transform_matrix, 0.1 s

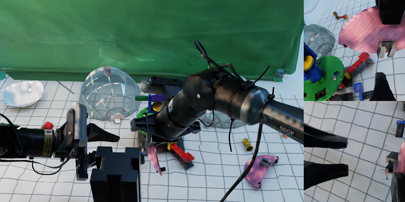R 263 -7 198, 27 42 -87, 33 -89 -33, 3. L 259 76 171, 29 -89 -35, -91 -15 -38, 32. Camera -228 -36 718, 76 5 -64, 6 -100 0
right matrix: 0.904 0.329 0.272 0.263 0.196 -0.886 0.421 -0.007 0.379 -0.327 -0.866 0.198; gripper: 0.003
left matrix: -0.290 -0.911 0.294 0.259 -0.431 -0.150 -0.890 0.076 0.855 -0.385 -0.349 0.171; gripper: 0.032

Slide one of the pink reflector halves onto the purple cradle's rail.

right gripper: 0.000
left matrix: -0.292 -0.909 0.297 0.258 -0.431 -0.152 -0.889 0.077 0.854 -0.388 -0.348 0.173
